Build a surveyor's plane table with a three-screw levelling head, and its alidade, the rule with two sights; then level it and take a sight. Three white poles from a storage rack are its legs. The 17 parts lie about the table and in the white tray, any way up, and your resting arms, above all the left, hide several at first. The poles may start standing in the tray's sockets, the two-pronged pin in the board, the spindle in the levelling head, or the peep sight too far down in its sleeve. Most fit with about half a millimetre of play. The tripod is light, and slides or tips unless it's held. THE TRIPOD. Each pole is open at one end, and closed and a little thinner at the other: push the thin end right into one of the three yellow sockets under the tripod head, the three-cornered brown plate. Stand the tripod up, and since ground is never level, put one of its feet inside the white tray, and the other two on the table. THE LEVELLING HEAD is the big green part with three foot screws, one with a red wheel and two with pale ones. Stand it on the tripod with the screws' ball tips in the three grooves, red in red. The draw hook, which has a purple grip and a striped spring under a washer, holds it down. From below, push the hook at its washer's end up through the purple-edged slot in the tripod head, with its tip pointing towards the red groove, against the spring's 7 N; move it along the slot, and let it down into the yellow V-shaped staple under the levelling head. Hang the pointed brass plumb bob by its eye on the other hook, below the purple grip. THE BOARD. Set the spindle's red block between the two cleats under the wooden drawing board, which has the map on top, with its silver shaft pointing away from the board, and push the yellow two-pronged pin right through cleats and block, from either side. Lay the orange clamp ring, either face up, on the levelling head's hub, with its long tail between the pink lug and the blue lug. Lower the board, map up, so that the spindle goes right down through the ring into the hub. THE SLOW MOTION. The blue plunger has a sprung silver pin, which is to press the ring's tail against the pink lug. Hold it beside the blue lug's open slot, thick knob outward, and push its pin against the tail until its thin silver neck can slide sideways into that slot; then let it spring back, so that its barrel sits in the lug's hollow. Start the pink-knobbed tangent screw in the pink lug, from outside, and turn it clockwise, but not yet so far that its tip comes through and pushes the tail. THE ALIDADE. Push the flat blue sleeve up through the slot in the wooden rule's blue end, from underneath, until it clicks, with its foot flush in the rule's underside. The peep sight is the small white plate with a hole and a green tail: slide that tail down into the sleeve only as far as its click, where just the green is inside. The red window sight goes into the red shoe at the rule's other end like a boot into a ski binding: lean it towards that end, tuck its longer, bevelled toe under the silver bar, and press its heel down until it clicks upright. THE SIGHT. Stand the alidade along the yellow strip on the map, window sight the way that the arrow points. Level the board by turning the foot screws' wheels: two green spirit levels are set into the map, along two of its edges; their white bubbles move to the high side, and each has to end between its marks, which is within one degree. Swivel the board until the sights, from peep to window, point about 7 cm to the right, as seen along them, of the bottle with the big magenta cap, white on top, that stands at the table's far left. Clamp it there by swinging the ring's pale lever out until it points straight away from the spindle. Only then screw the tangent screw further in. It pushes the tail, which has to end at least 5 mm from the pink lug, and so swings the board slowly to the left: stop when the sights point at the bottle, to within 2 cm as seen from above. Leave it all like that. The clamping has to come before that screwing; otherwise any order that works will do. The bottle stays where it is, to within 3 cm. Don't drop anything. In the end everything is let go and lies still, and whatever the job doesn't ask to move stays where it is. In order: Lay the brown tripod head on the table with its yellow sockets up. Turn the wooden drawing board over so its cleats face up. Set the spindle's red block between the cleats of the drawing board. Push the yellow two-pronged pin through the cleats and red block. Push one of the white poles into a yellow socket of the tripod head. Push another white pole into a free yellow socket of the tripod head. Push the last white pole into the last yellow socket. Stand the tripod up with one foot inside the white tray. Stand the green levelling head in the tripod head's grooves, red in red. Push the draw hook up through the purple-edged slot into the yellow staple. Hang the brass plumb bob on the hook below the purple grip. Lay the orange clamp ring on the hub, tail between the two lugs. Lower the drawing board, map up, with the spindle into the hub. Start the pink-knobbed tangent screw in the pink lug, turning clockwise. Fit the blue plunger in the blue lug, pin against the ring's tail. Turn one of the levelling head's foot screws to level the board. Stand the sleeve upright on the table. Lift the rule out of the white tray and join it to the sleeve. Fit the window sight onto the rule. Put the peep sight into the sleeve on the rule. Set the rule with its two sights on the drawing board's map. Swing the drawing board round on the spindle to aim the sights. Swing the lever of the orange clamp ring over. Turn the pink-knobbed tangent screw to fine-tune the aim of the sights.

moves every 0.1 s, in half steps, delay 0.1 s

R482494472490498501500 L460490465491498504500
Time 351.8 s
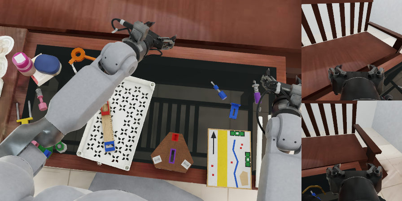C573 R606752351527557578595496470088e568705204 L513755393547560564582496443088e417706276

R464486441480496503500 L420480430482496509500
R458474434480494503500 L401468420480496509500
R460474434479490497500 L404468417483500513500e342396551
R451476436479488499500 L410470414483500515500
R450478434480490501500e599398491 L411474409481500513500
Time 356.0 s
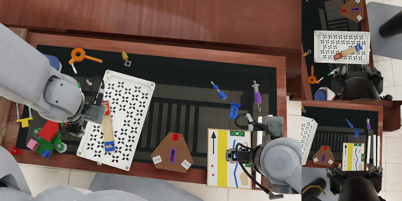C573 R564735282500598518600500498088e618630204 L453746306501600502469502405047e412592321

L553530482499568502500
L554528484499566502500e634510517
L556528486500566502500e632512507
L554528484500568502500
L555528480499566502500
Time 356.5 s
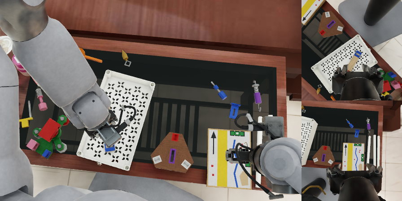C573 R564735282500598518600500498088e618630204 L467753303500600502419502442047e445593327

L555528482499566502500
L556528484499568502500e555532498
L554528484500566502500e538536503
L559528481500562498500
L558528475498566500500
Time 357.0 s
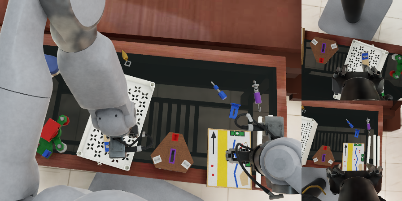C573 R564735282500598518600500498088e618630204 L480759299500600502400500501047e465600325

L552528478499568502500e554530486
L553528480500566500500e521540503
L556528475498562499500
L555528471498566500500
L557528473500566500500e497556513
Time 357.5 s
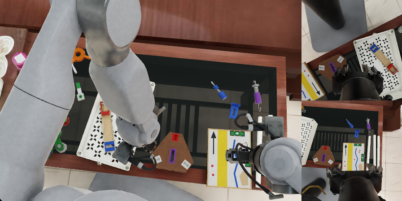C573 R564735282500598518600500498088e618630204 L493766294500600502420499560047e477607323

L556528469498564500500e492560517
L556528467496562499500
L556528469498562499500
L551526466500564500500e494566508
L548526463498562499500e490570509
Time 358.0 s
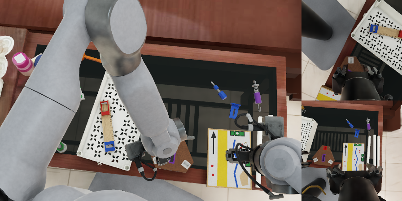C573 R564735282500598518600500498088e618630204 L506773288500600502471498596047e478620324

L540522463496548499500
L531518469498538500500
L526516471498534500500e492548502
L521514470498528499500e488546503
L512508481498512499500
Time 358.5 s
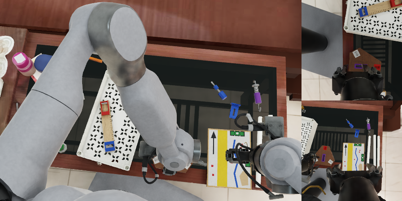C573 R564735282500598518600500498088e618630204 L514778281500600502513498599047e477632325

L503502489
L501500496
L501500496
L501500496
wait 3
L504510499
L506518499
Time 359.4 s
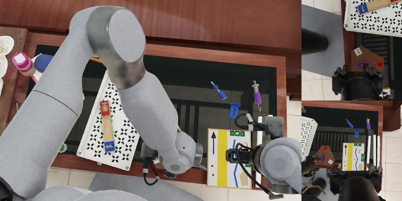C573 R564735282500598518600500498088e618630204 L515779279500600501516499599047e476636325

L506520499e490530501
L502516501e485528504
L502514500
L502514501
L502516501
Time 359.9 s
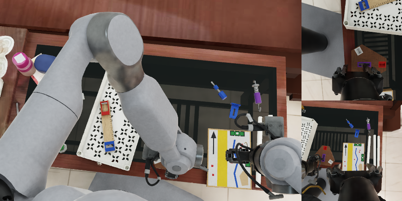C573 R564735282500598518600500498088e618630204 L516783279500600500516500599047e475641325

L500514502
L500508500
hold
hold
hold
L500502500500502500460
